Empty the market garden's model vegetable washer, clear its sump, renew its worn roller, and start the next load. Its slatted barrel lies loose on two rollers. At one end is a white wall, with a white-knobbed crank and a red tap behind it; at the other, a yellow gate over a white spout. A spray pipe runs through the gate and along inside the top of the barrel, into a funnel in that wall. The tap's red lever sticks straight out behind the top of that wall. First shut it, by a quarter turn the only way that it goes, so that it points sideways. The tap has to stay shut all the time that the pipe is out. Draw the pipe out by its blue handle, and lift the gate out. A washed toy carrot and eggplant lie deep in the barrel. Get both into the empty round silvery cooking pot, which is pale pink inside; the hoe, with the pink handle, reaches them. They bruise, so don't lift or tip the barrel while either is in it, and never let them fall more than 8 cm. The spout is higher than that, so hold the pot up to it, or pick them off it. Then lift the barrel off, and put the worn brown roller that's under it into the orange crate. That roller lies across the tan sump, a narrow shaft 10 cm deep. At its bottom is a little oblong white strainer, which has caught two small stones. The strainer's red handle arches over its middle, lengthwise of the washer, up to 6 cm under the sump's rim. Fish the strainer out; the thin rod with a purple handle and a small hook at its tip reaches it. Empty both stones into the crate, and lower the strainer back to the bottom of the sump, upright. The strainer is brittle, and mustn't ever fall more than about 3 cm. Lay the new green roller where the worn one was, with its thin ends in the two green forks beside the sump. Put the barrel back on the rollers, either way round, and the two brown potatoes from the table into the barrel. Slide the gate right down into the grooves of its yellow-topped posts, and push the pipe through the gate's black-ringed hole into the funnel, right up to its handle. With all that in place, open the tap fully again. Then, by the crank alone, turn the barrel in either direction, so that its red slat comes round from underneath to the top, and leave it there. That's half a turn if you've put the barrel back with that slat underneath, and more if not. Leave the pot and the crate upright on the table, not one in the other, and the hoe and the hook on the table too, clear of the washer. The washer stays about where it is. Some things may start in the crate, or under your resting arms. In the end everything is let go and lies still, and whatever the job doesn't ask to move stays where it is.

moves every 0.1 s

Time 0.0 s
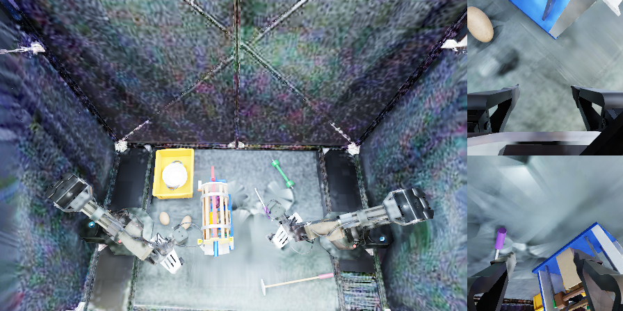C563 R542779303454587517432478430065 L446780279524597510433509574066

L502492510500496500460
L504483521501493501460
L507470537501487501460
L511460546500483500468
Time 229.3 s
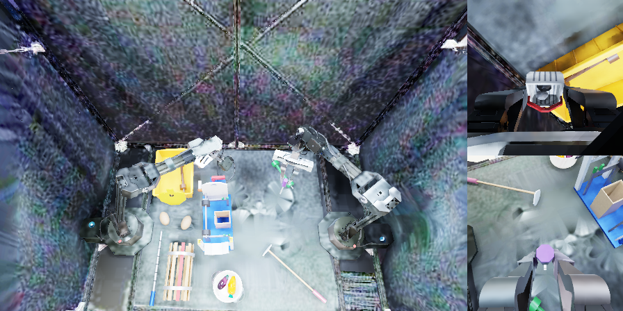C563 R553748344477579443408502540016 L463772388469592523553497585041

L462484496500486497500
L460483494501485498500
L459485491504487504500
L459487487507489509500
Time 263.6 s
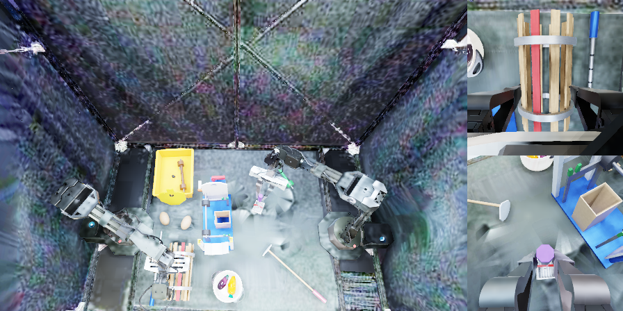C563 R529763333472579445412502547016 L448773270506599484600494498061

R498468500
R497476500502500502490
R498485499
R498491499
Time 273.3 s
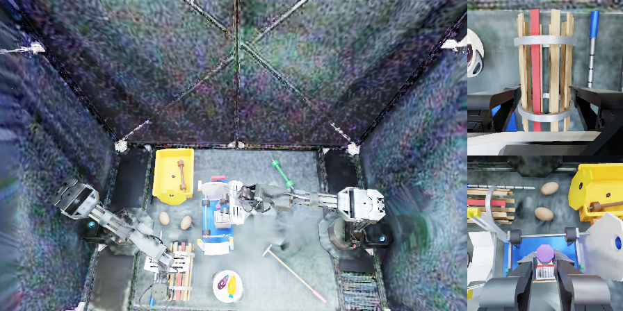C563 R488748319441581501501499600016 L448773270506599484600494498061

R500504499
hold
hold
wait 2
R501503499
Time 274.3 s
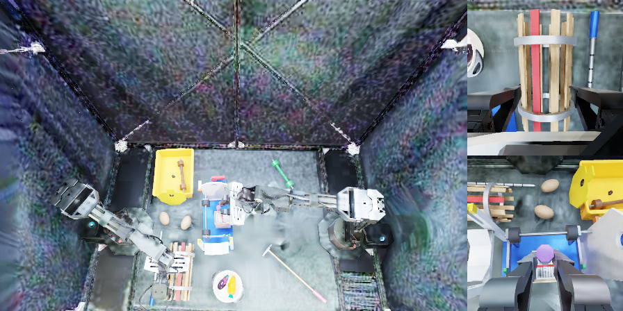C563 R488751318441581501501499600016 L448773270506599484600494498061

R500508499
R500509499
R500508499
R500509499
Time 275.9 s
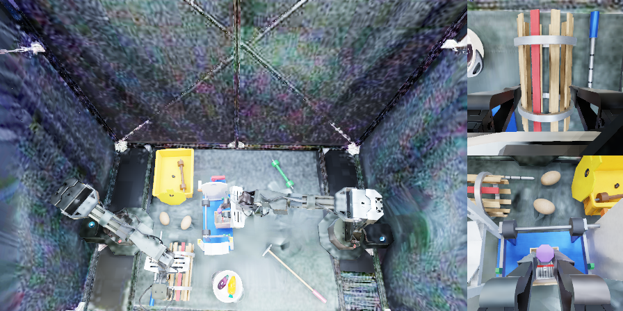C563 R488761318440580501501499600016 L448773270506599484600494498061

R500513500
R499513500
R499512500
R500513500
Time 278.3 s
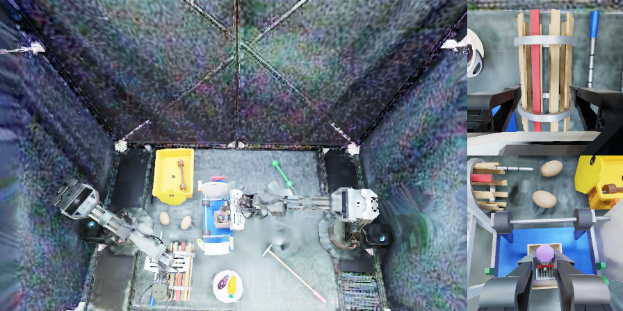C563 R488770318441580501500499600016 L448773270506599484600494498061

R500503499
R500503499
R500503500
R500503500
R500502499
R500503500
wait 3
R496501500
R493500501
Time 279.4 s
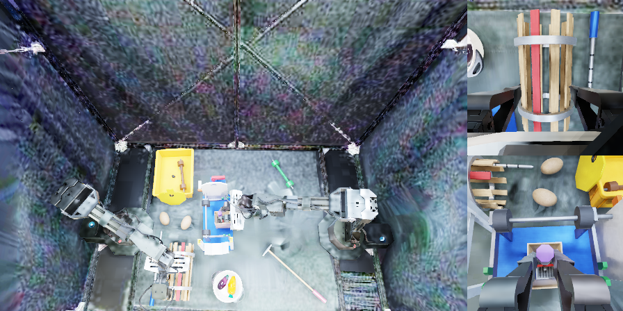C563 R488771318442581501500500600016 L448773270506599484600494498061

R488497501
R487495502
R489492502
R490489502
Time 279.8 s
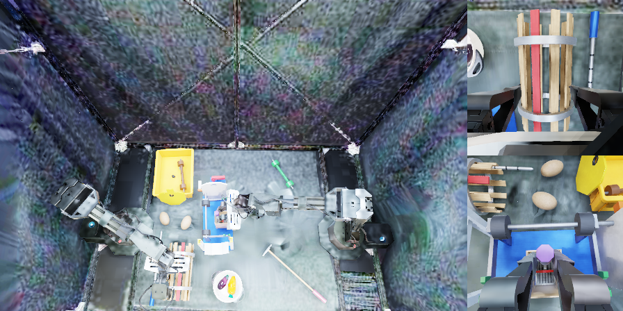C563 R485771319442581500500500600016 L448773270506599484600494498061

R493485501
R496483501
R497478501
R497474501
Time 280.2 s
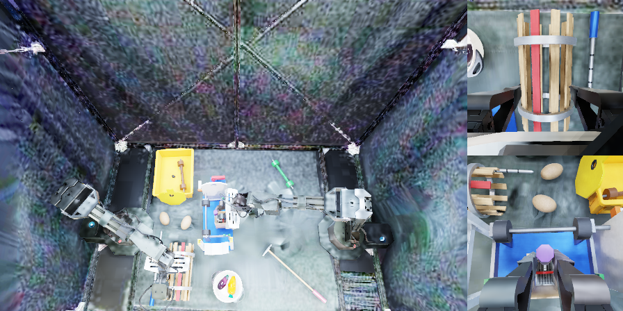C563 R484768319443582500500500600016 L448773270506599484600494498061

R498464501
R498455501
R499448501501500503490
R500448501501500503490
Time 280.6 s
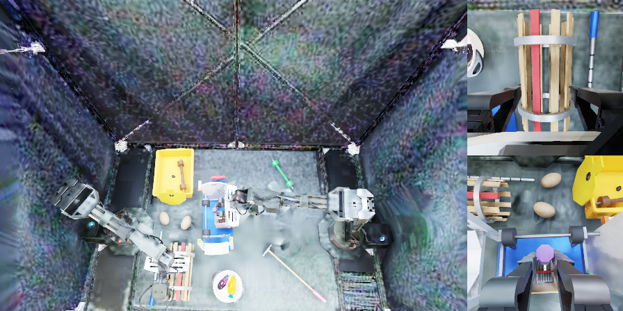C563 R484758319443582500500500600016 L448773270506599484600494498061

R500452501501500503490
R500457501
R500468501500501503490
R499477501500501503490
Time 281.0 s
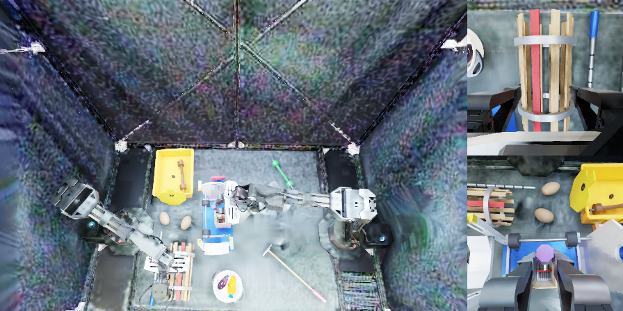C563 R484749319443582500499499600016 L448773270506599484600494498061

R499484501500501503490
R500487501
R500488501
R499487501500501503490
R500487501
R500487500
R499487501500501503490
R499487500500500503490
R500487501
R500488501
R500487501
R499487502500501503490
R499487502501501503490
R500488502
R500487501
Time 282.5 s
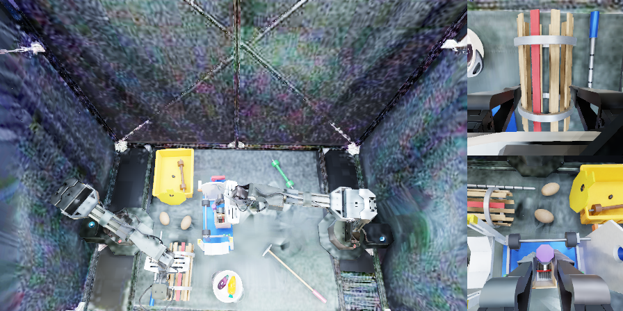C563 R484748319443582500499499600016 L448773270506599484600494498061

R500487500
R500487500
R500488500
R499487500
R500488500
R499490500
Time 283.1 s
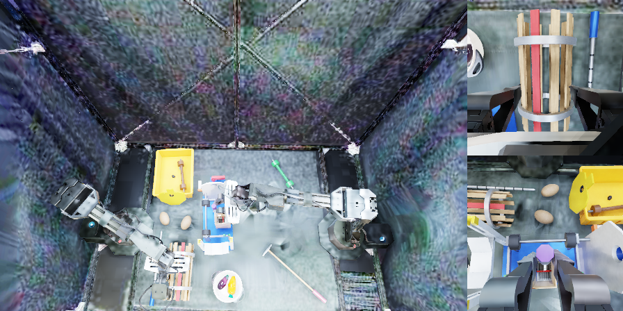C563 R484747319443582501500499600016 L448773270506599484600494498061

R499491501
R499491501
R500492501
R500480501
R499467501
R507467501501499498490
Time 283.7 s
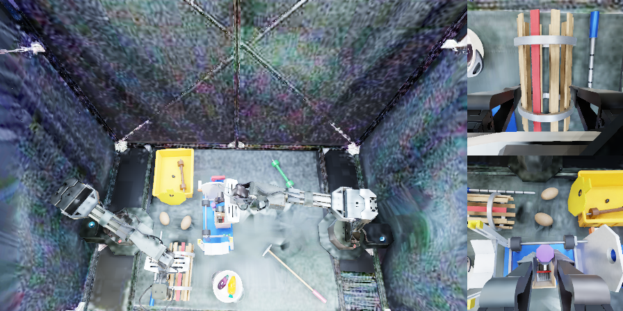C563 R484742319443582501500499600016 L448773270506599484600494498061

R513473502502498495490
R525491505504497489490
R533503507505496485490
R524504507504498489490
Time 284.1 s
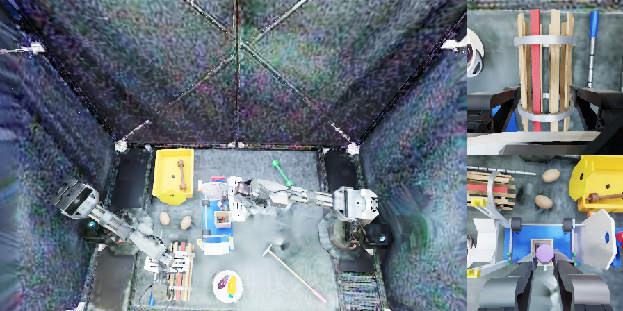C563 R492741319455589502495496600016 L448773270506599484600494498061

R526507508504498489490
R530513510505497486490
R527511508505497488490
R528515509505498487490
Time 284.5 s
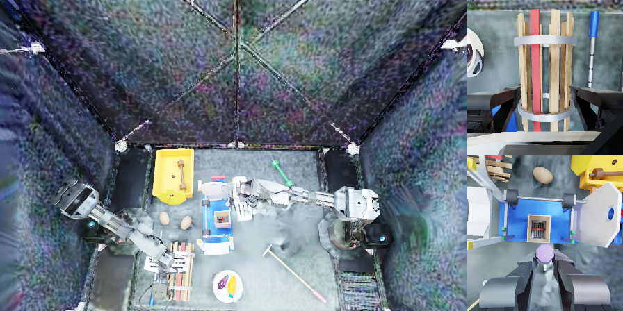C563 R500745321468595505491492599016 L448773270506599484600494498061

R532518509505497485490
R527516507504497487490
R529517507504497486490
R533519508505497484490
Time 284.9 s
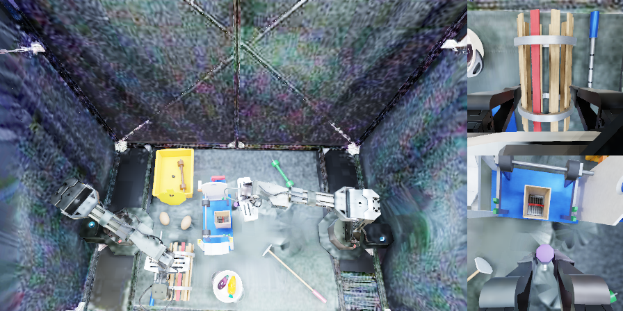C563 R509752323483598509485489598016 L448773270506599484600494498061

R527516506504497486490
R528517506504497486490
R531521506504496483490
R525517505504497486490
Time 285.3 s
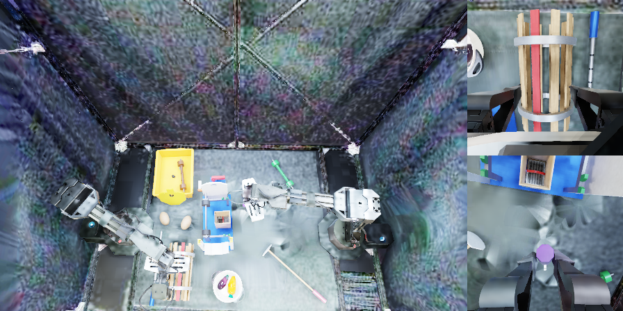C563 R517757325499599513480487597016 L448773270506599484600494498061

R527519505504496485490
R531524506504495482490
R525521505503497485490
R527522505504497484490
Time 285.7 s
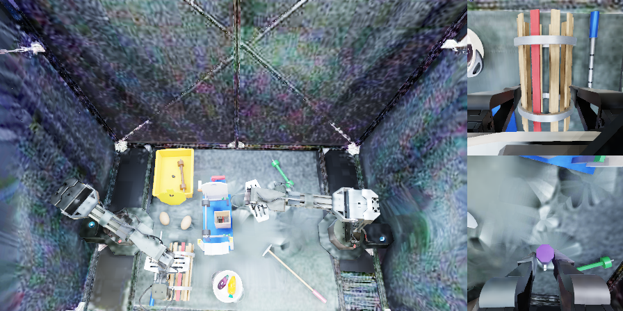C563 R525763326514598517474487596016 L448773270506599484600494498061

R531525506505496481490
R525520505504496485490
R527521506504496484490
R532524506504496481490
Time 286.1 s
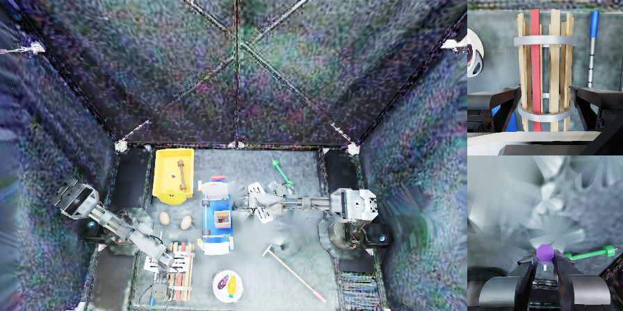C563 R534769328529593522467487594016 L448773270506599484600494498061

R525519505503497484490
R526520505504497483490
R531523507505496481490
R525519506504497485490
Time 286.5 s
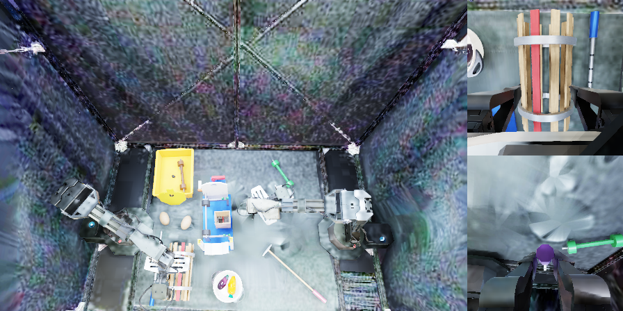C563 R542776329544586528462490592016 L448773270506599484600494498061

R526520506504496484490
R531523507504496481490
R525518505504496484490
R526520505504496484490
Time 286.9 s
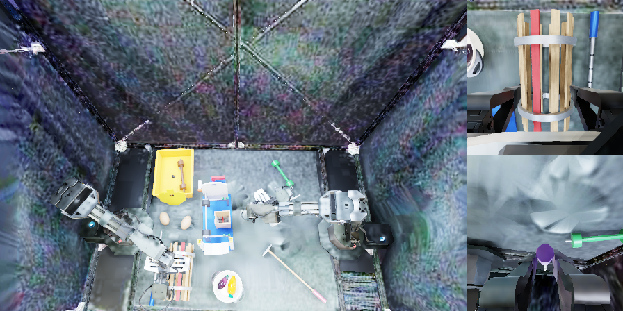C563 R549783331555576533457493590016 L448773270506599484600494498061

R529524506504496482490
R525520505504497484490
R520521504503497488490
R516522504502498491490
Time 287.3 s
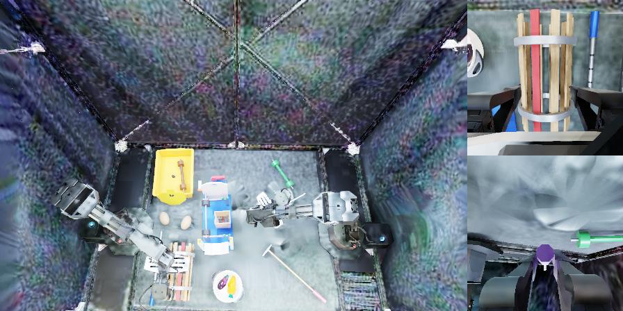C563 R555790332564567538452497588016 L448773270506599484600494498061

R514522503503498491490
R513520503503499492490
R511514502502499494490
R508512502501500496490
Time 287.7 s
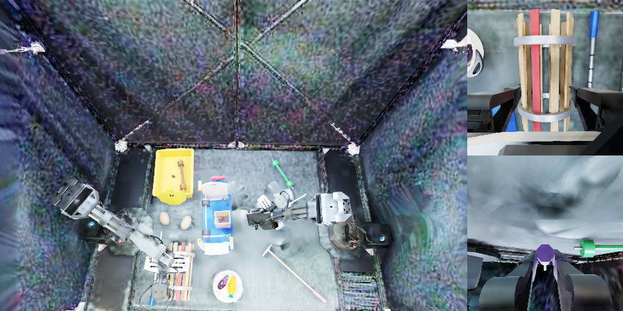C563 R558796332567563540450498587016 L448773270506599484600494498061

R506511502501500497490
R506510502502500497490
R506510502501500497490
R506510502501500497490
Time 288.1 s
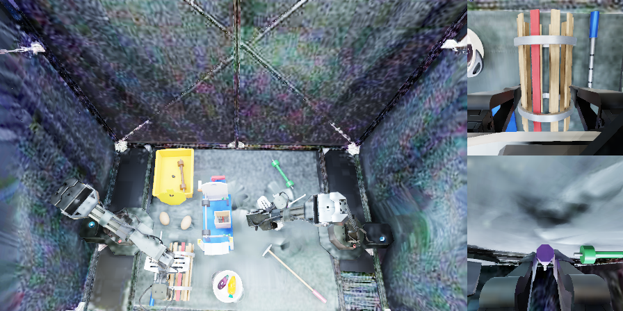C563 R558799333567562540450498587016 L448773270506599484600494498061

R506509502501500497490
R506507501501501497490
R507504501502501497490
R506502502
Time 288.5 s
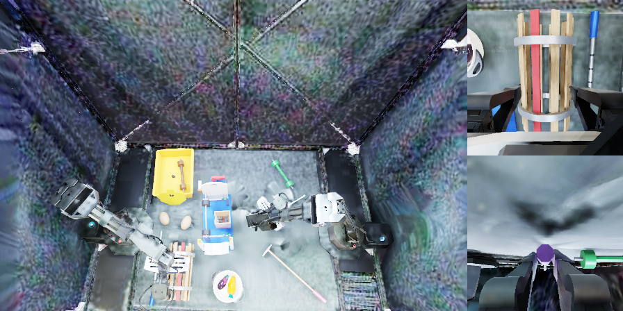C563 R558801333567562540450498587016 L448773270506599484600494498061

R506501501
R506501501
R506501501
R506501501
R506501501
R506501501
R506501501
R505500501
